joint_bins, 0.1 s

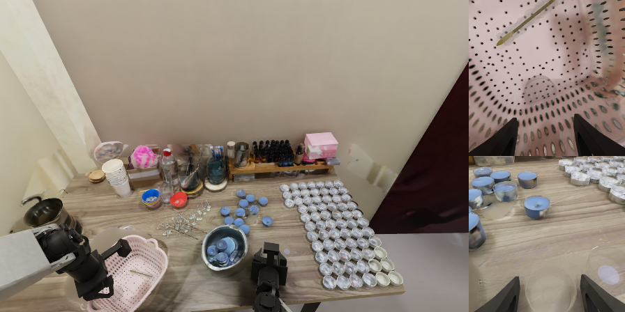R joints 9 -5 31 96 -14 -12 -43, 531 -44 13, 91 -17 -37, -18 -98 1, 53. L joints 59 82 -92 -107 41 51 36, 408 421 76, -4 -14 -99, -76 -64 13, 50. Torso joints -310. Base. Camera 156 58 748, 76 1 -64, 0 -100 -2

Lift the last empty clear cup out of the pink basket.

128 128 128 129 128 128 128 159 131 120 123 136 113 128 145 145 128 128 128 128
